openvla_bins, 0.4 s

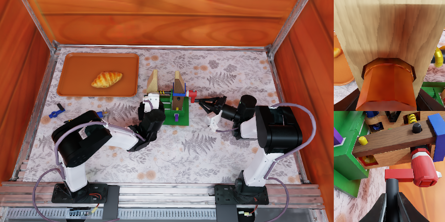R 146 -36 980, -87 -37 32, 2 -68 -73, 14. L -59 -47 978, 4 -72 69, 100 4 -1, 42. Camera 957, 3 -48 -88

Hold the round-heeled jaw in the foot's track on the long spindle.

129 131 120 131 129 128 0 128 128 128 128 128 128 0
